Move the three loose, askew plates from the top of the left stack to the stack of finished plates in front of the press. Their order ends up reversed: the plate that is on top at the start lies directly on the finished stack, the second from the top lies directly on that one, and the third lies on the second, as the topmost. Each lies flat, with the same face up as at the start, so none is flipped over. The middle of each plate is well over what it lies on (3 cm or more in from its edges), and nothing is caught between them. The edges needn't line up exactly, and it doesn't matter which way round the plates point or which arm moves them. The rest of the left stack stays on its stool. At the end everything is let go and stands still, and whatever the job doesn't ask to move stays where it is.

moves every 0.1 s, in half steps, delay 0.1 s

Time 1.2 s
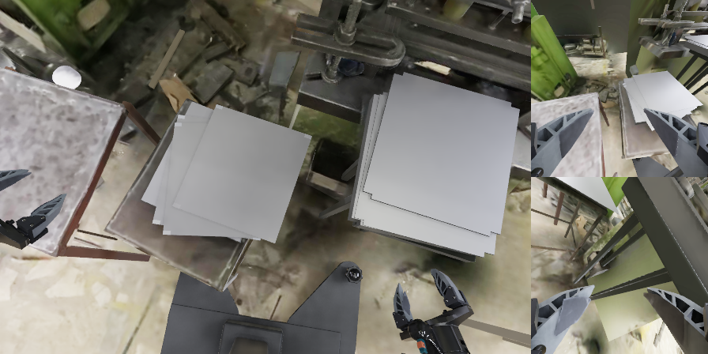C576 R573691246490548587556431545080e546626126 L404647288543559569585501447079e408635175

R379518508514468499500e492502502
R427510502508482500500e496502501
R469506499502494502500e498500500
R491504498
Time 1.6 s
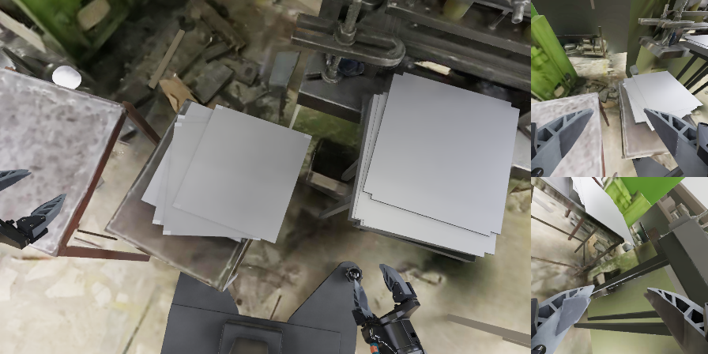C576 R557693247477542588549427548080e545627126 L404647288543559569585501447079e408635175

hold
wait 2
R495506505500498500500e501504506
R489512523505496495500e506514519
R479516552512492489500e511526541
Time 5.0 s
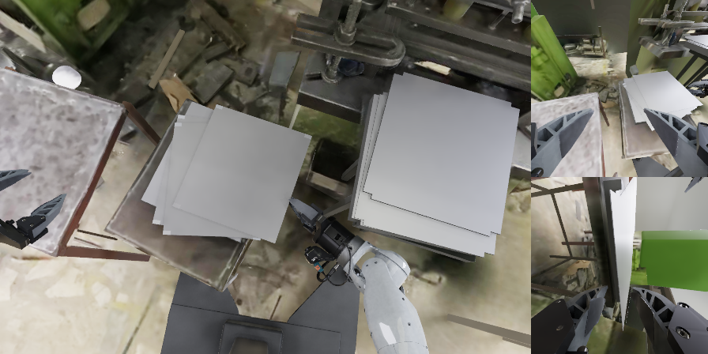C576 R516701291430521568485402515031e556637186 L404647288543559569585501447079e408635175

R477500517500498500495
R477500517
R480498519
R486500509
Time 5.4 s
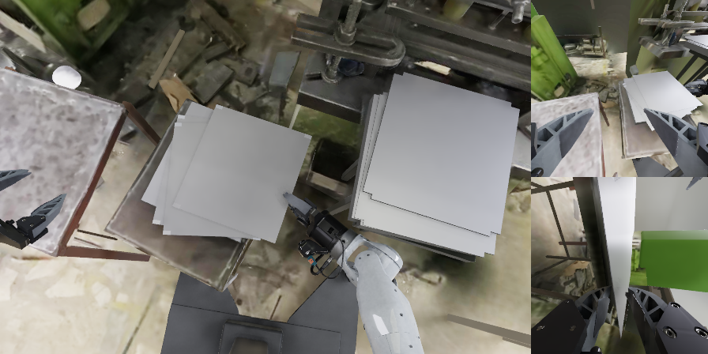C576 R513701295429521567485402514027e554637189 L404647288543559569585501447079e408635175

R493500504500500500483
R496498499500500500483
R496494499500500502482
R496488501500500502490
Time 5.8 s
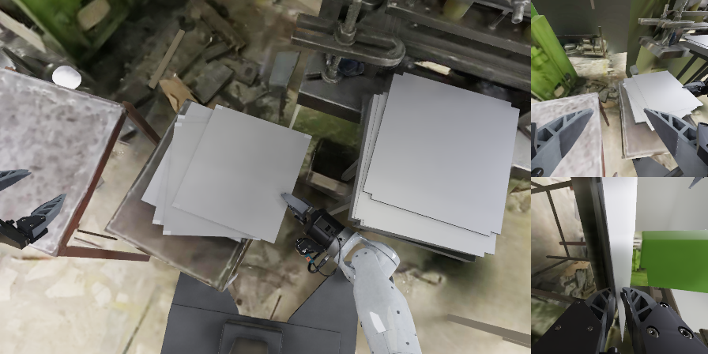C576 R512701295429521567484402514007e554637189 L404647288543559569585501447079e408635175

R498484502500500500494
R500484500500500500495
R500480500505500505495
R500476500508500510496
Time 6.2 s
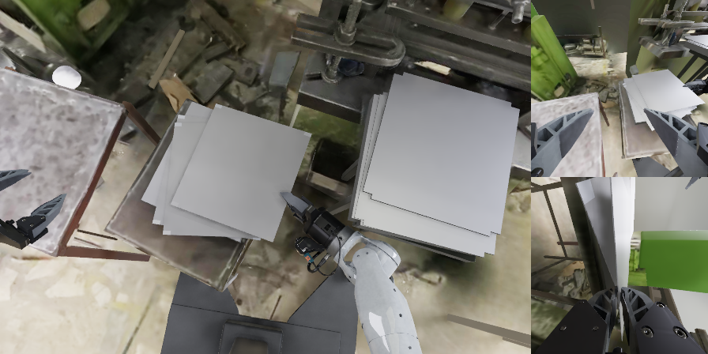C576 R511697295429519568486402513005e554637187 L404647288543559569585501447079e408635175

R502476498508500510500
R502478498508500508500
R502478498508500510500
R498472500511500512500
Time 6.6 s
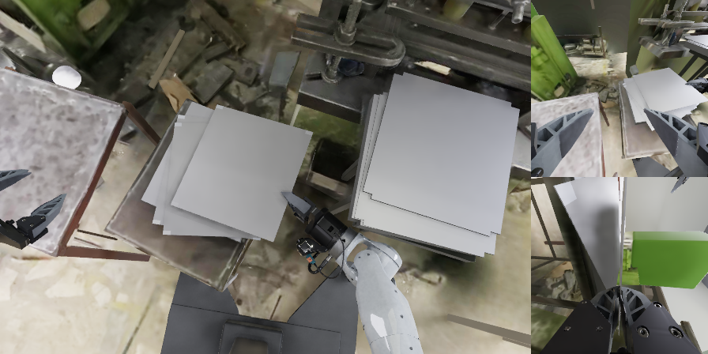C576 R512693294428510568493401507002e555637188 L404647288543559569585501447079e408635175

R499476506508500508500
R497486507
R495490505
R495488505
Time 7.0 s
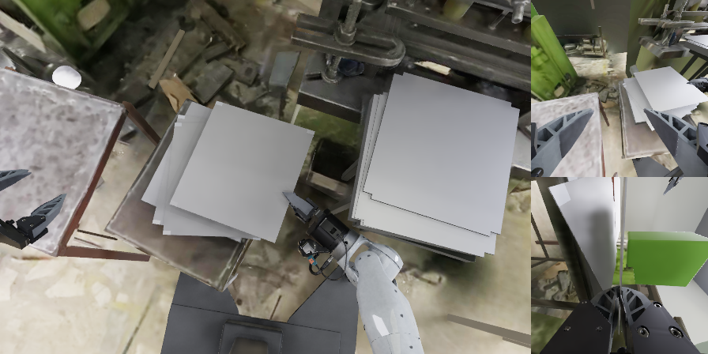C576 R512692294428507569495400505002e555637188 L404647288543559569585501447079e408635175

R495488505
R495488505
R497490503
R498494502
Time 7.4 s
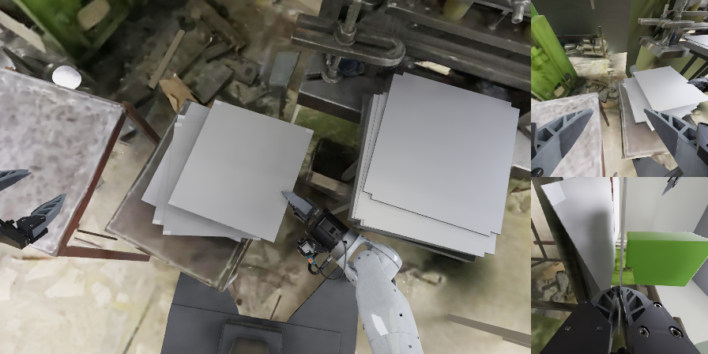C576 R512691295427506568496400504002e554637188 L404647288543559569585501447079e408635175

R500496502
hold
hold
hold
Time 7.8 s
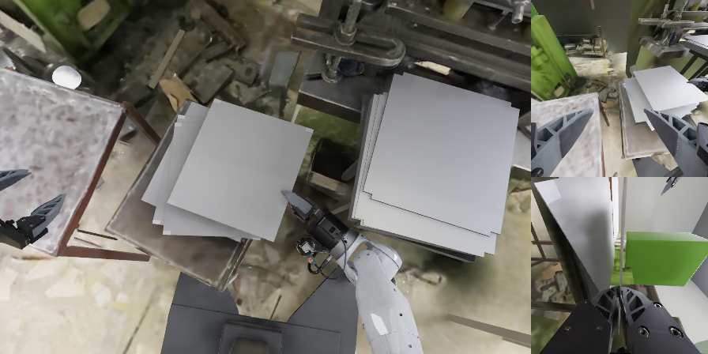C576 R512690295427505568496400504002e554637188 L404647288543559569585501447079e408635175

R498498498e498502492
R490496492502504500499e498506480
R481492480506506501499e494510462
R474488467509506502499e491514449
R473482459511510502499e488514435
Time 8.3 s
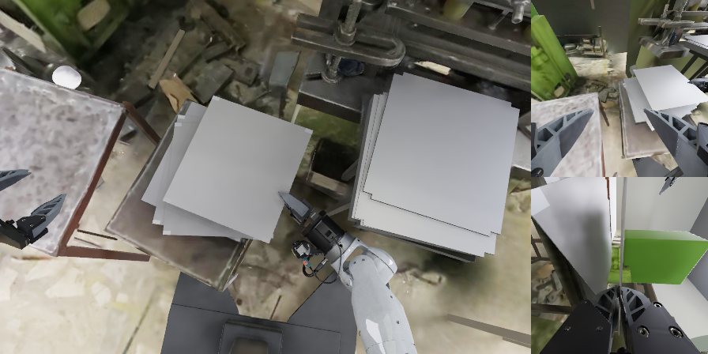C576 R509688292430502572497400500002e553638181 L404647288543559569585501447079e408635175

R472470455511512502499e485512421
R474460448511516504499e483510412
R484448446511520506499e483504403
R491440442511522506499e482496400
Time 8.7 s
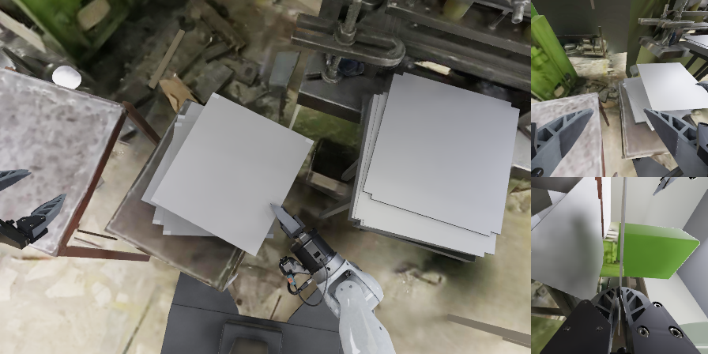C576 R505679284439494579499400491002e550640165 L404647288543559569585501447079e408635175

R501432440511524506499e480488398
R512424442510526506499e480482398
R521422444508526507499e483474403
R527422447506526507499e484470409
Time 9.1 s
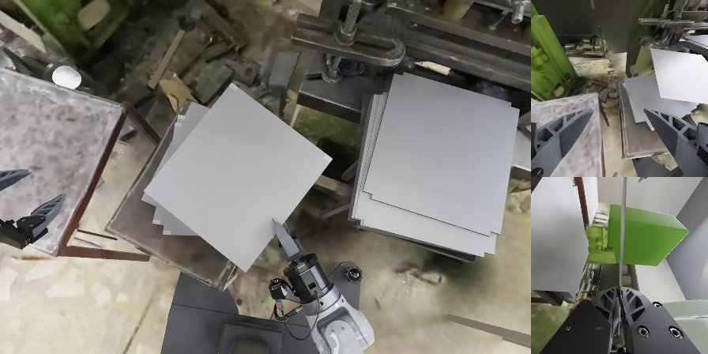C576 R508664273456485589500401483002e546637147 L404647288543559569585501447079e408635175

R530426450503526505499e484468419
R531432456503522503499e487466429
R527442463503518503499e490470445
R523458474502514502499e493476461
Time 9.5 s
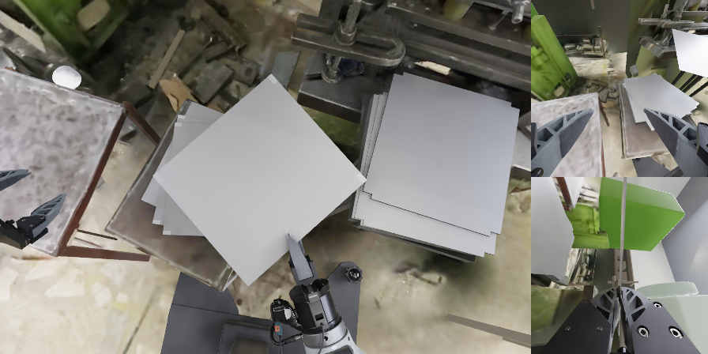C576 R515650265472481594501402481002e544632133 L404647288543559569585501447079e408635175

R511476483500508500499e495486477
R502490491e497492488
R497498497
hold
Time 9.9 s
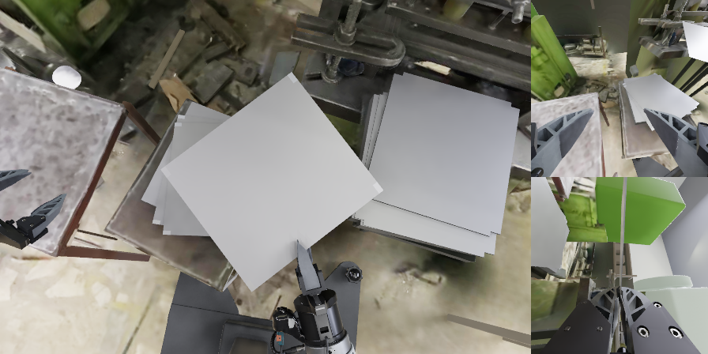C576 R517647263476481595500402481002e543629129 L404647288543559569585501447079e408635175

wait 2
R508500500500502500499e506498499
R537500502498510502499e516496499
R576502502499522504499e530492497
R609506501497532503499e542490497
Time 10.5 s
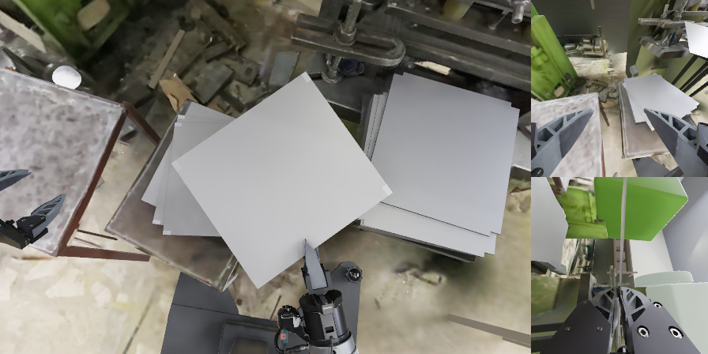C576 R525647264485481597501402481002e547628129 L404647288543559569585501447079e408635175

R628512496493538504499e551486497
R641516490489542505499e557482498
R646520482488544503499e559480499
R640524475486542501499e558478502
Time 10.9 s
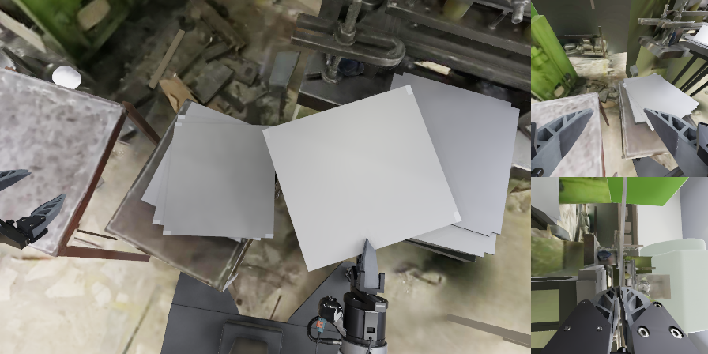C576 R555651262518489598501401488002e556625129 L404647288543559569585501447079e408635175

R625522473485538499499e554478503
R605518473485532499499e546480502
R577514477489524498499e535482502
R546506484493514497499e523488501
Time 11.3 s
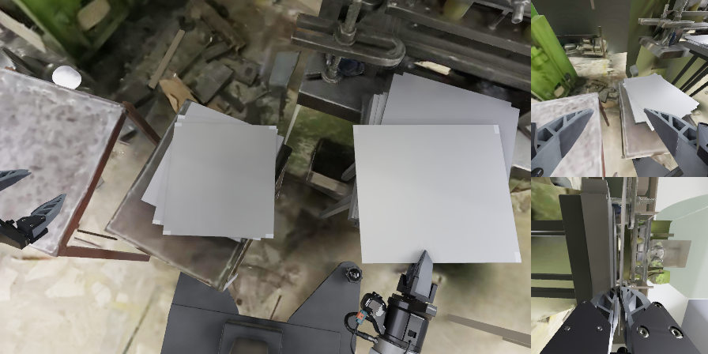C576 R578657256543499590501400499002e565622129 L404647288543559569585501447079e408635175

R516498497e510494500
R502496502
R502496502
R502494502
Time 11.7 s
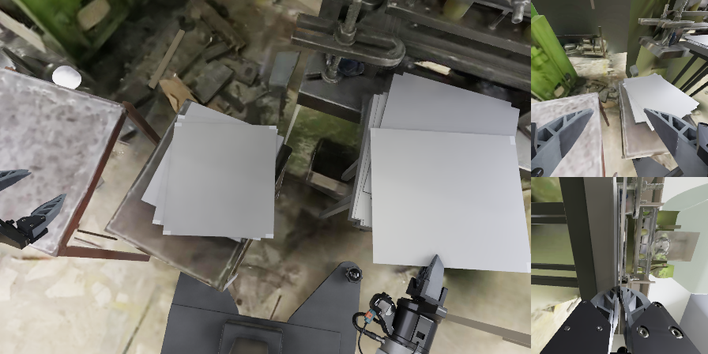C576 R580657255545500590501400500002e566621129 L404647288543559569585501447079e408635175

R502494502
hold
hold
hold
hold
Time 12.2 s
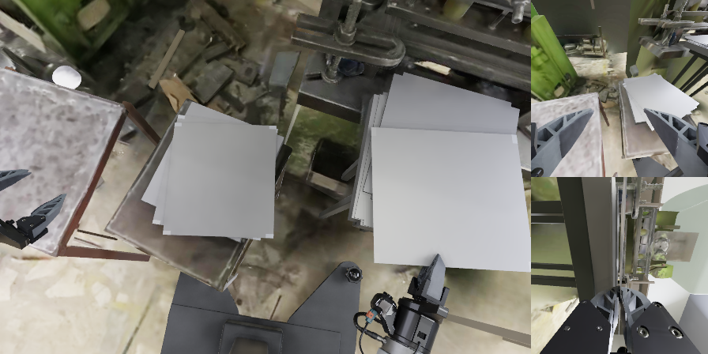C576 R580656256544500590500400500002e567621129 L404647288543559569585501447079e408635175

R500500500500500500539
R500500500500500500539
R500504498498500500528
R500506498498500500508
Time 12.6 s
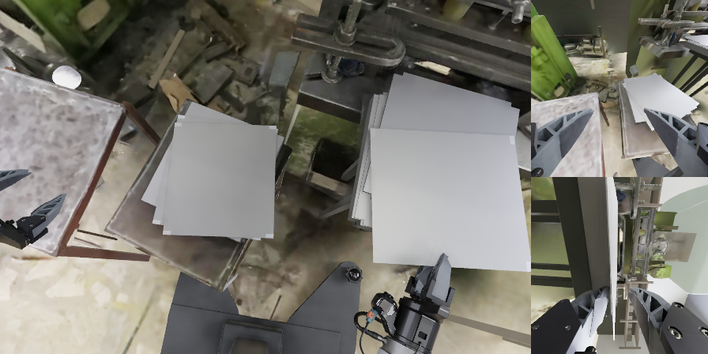C576 R580655256544499590499400499039e567621129 L404647288543559569585501447079e408635175

R500508498
R500508498
R500506498
hold
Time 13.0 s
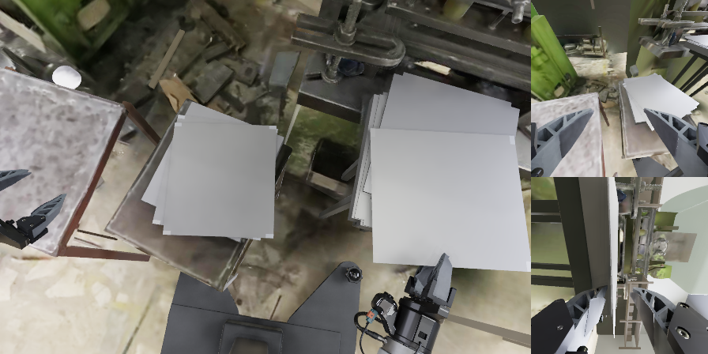C576 R580655256544499590499400499040e567620129 L404647288543559569585501447079e408635175

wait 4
R483504489501490494500e502492491
R445518465501466477500e509472474
R412538435499448467500e515458464
R426546432495458477500e512462471
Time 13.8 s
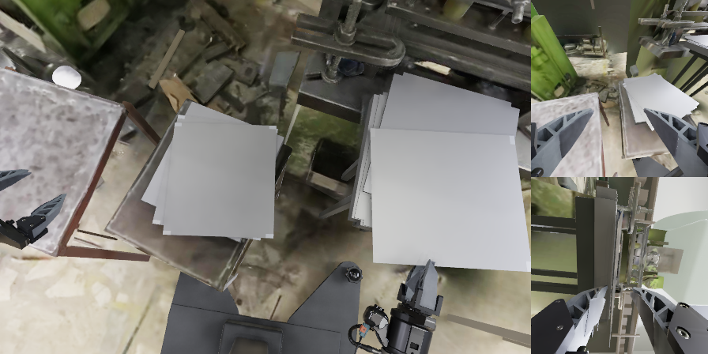C576 R569658250523492597486401495040e568618126 L404647288543559569585501447079e408635175

R467528462496480491500e507482486
R494508489
hold
hold
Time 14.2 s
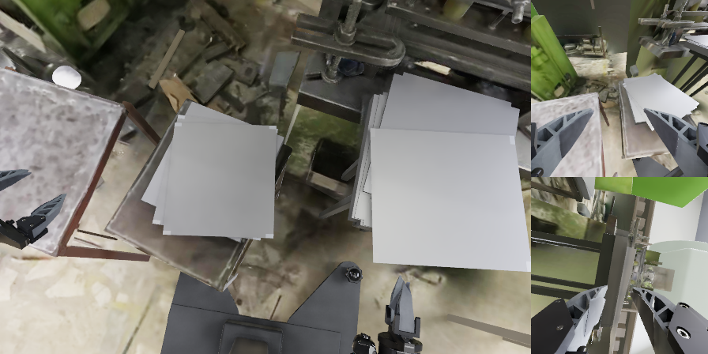C576 R565662245514494599483402496040e569615124 L404647288543559569585501447079e408635175

hold
R493506506500496500500e499506504
R469526519499488504500e496520517
R437554538497476507500e494540538
R405576554494462510500e492554557
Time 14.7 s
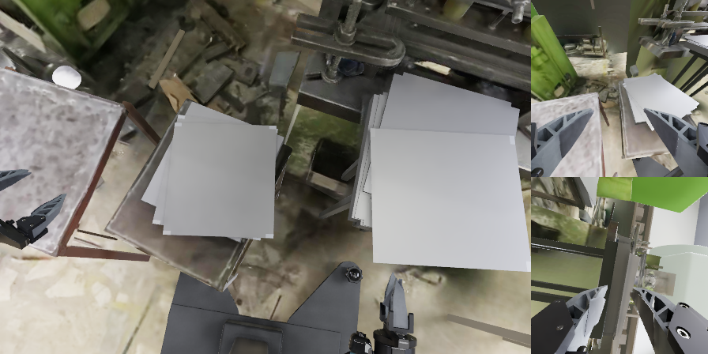C576 R558668248504495600485401496040e568618128 L404647288543559569585501447079e408635175

R385586564492454512500e490562576
R371590565490448510500e489562590
R362588563490444508500e490558603
R371582555487444505500e491548608
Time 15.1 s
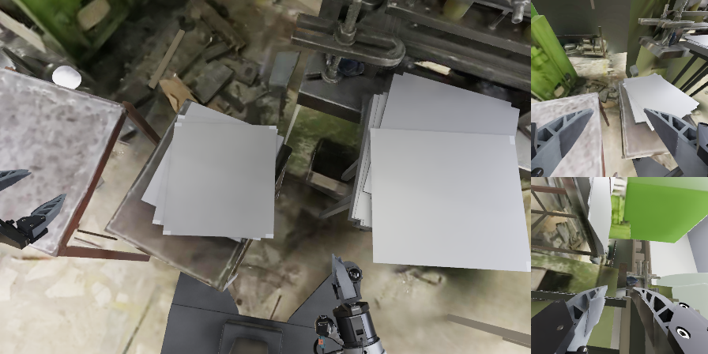C576 R531687259466502594494400501040e567629143 L404647288543559569585501447079e408635175

R387570545486446501500e492536604
R412556536487454499500e494524593
R440540525491466496500e496514575
R467524516495478497500e498508548
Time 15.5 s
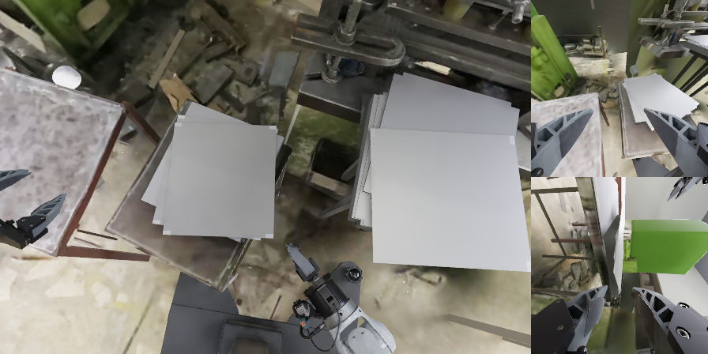C576 R512700265437511577493401508040e565635160 L404647288543559569585501447079e408635175

R488508509498492498500e498504521
R495500505
R497498503
hold
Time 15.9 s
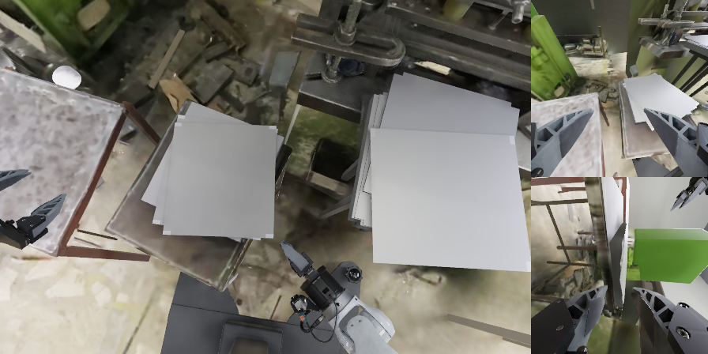C576 R511701266434513574491401509040e565635164 L404647288543559569585501447079e408635175

hold
R496498501
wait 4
R493500508500500500487
R487502515500500500487
R484502520500500500492
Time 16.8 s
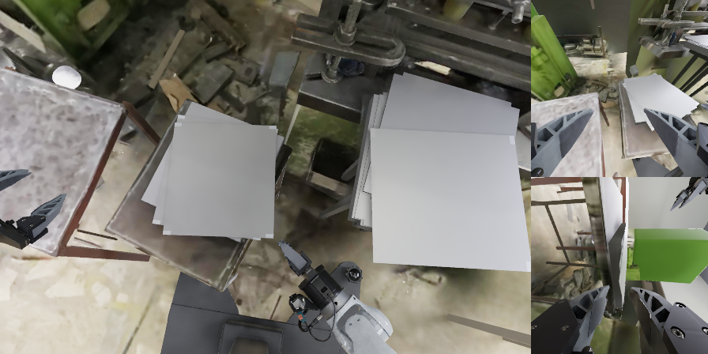C576 R509701267434512575492401509028e564636165 L404647288543559569585501447079e408635175

R486504519
R485502518
R483502518
R483502518
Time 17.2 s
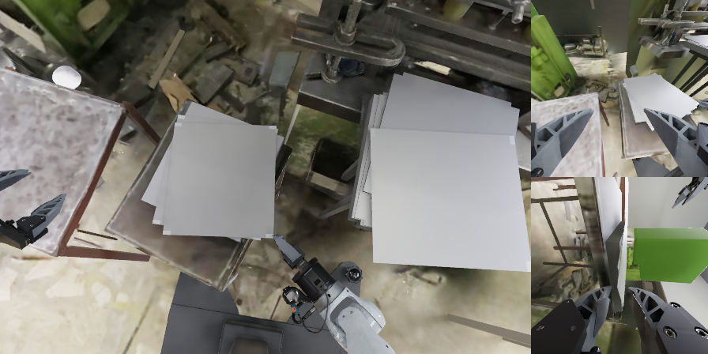C576 R506701271435512575492401509027e562637168 L404647288543559569585501447079e408635175

R483502518
R485502518
R487502517
R492502512
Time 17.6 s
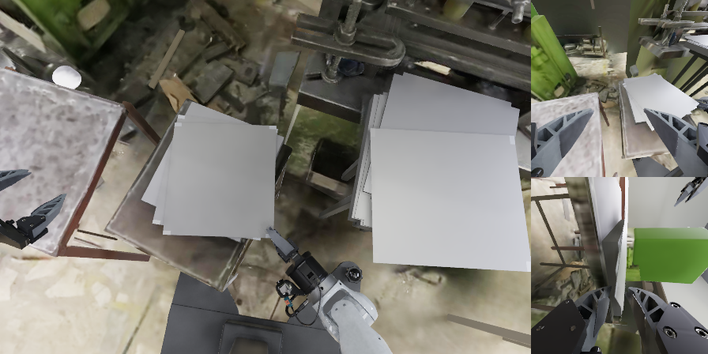C576 R502701275435512575492401509027e560638171 L404647288543559569585501447079e408635175

R497500505500500500483
R500500500500500500483
R502496500500500500482
R502490500500500500489
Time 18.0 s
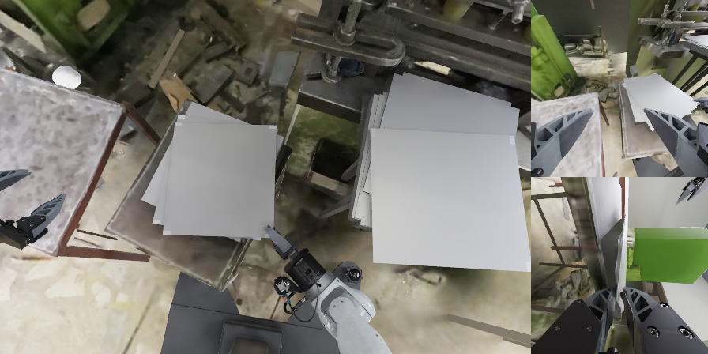C576 R502701275435512575492401510005e559638171 L404647288543559569585501447079e408635175

R502486500
R504488499
R504482499504500501500
R506476499507500505498
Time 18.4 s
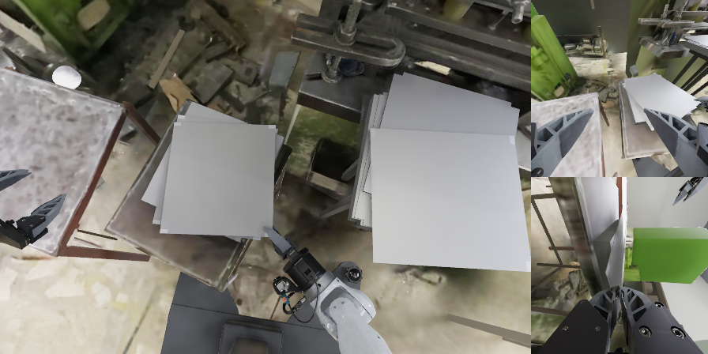C576 R501697276434510575493401508003e560638170 L404647288543559569585501447079e408635175

R505474497508500507498
R504472499510500508499
R502478502508500507499
R501486504
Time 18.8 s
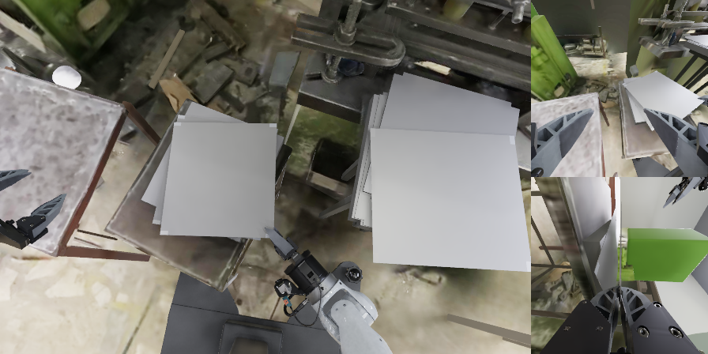C576 R502694275434505575497400504002e561637169 L404647288543559569585501447079e408635175

R501490504
R501490504
R501490504
R501490504
R501492504
R500494502
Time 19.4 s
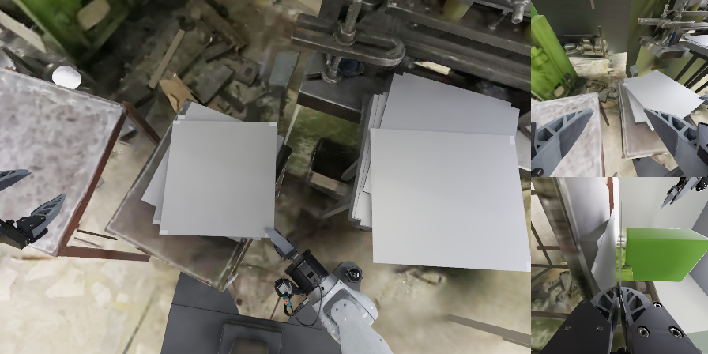C576 R502693275434504575497400503002e561637169 L404647288543559569585501447079e408635175

R500496502
hold
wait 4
R501498496e501500494
R505492478501502504499e503498475
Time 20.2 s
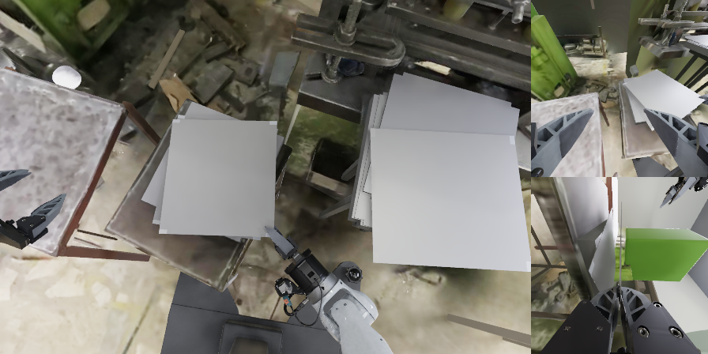C576 R502692275434503575498400502002e561637167 L404647288543559569585501447079e408635175

R512486454500506508499e503496448
R521480430501508512499e504490423
R531468415503512512499e504482405
R539458406503514512499e505472392
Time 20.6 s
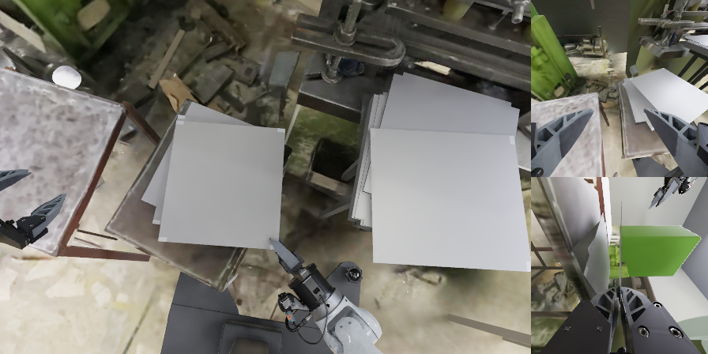C576 R506686264439496579506400500002e561635155 L404647288543559569585501447079e408635175

R545446398504512509499e505460384
R547438396504512507499e508446386
R547430398505510505499e509436392
R542424403505508503499e509428402
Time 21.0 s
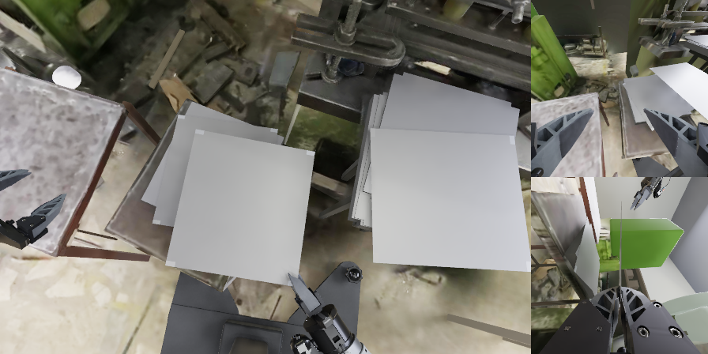C576 R516672245446489584512401494002e563626134 L404647288543559569585501447079e408635175

R534424413506506499499e510424414
R524428423506502499499e511426430
R515438439503500497499e509436447
R509452455e508448461
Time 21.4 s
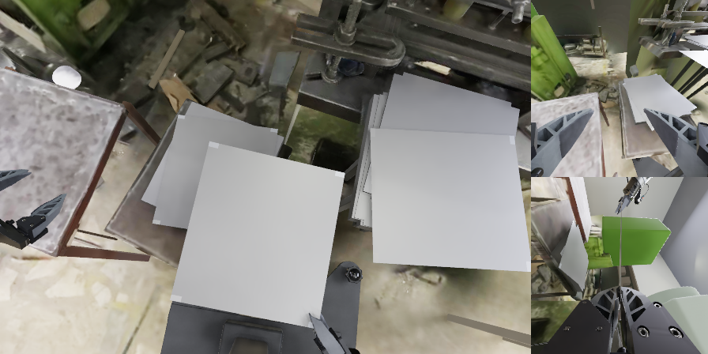C576 R522656231448485584511401489002e565614120 L404647288543559569585501447079e408635175

R502472471500498500499e505468478
R499492486e502488491
R499500494
R499502496
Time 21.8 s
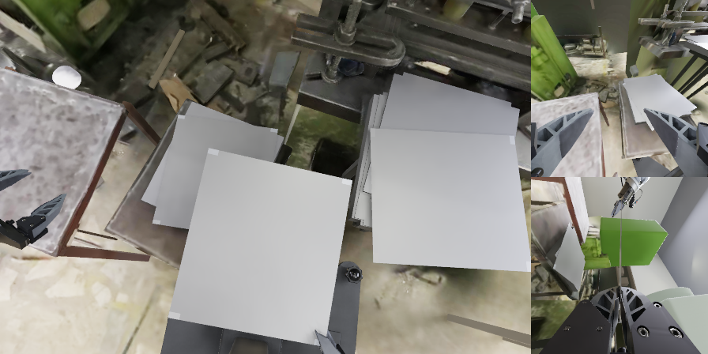C576 R522653228448484584511401488002e566608116 L404647288543559569585501447079e408635175

R497502497
R497502497
R498502498
hold
R510500506500504498499e504500501
R540498524501516496499e511498506
R582496548499532496499e523496511
R616496563497544495499e532494515
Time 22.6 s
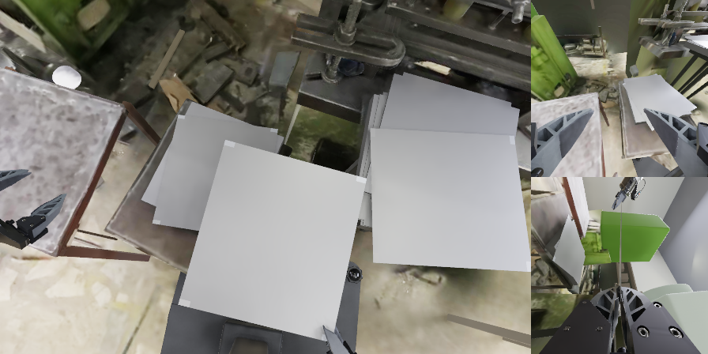C576 R531653232459486590508401488002e568607117 L404647288543559569585501447079e408635175

R637496564495552495499e537492520
R648502558491554496499e540490522
R641508545487550497499e538490522
R625512530487544497499e533490521
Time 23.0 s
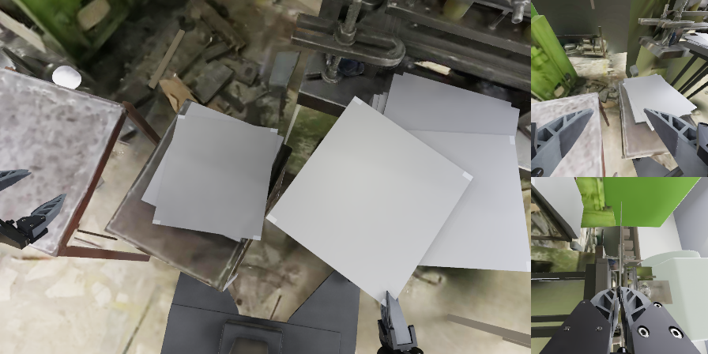C576 R562654244497494600502400494002e575606121 L404647288543559569585501447079e408635175

R598510519487534497499e526492517
R557506510491520498499e517494511
R522498505498508498499e508498507
R505498503
